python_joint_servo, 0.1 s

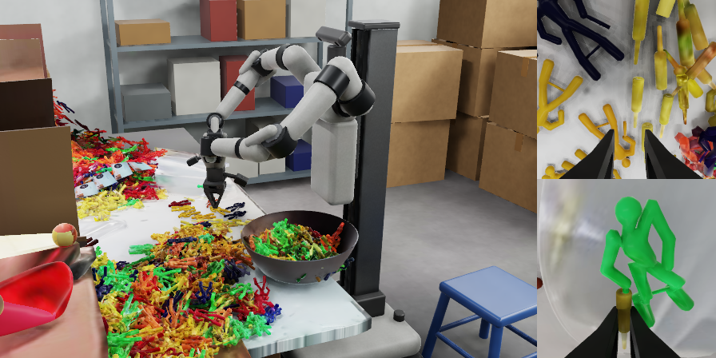R joints -48 78 -78 -93 112 38 15, 277 -377 37, 5 14 -99, -31 -94 -14, 8. L joints -47 3 -69 -78 -54 -48 -74, 352 -130 61, 1 -1 -100, 43 90 -1, 21. Camera 853 1689 836, -33 -88 -34, -93 36 0
right.servo_j([-0.831, 1.353, -1.356, -1.623, 1.963, 0.662, 0.255])
right.gripper.move(0.008)
left.servo_j([-0.826, 0.052, -1.206, -1.358, -0.945, -0.841, -1.289])
left.gripper.move(0.021)

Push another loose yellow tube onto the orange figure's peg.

right.servo_j([-0.857, 1.312, -1.397, -1.593, 1.986, 0.641, 0.264])
right.gripper.move(0.002)
left.servo_j([-0.821, 0.058, -1.216, -1.356, -0.955, -0.845, -1.282])
left.gripper.move(0.020)
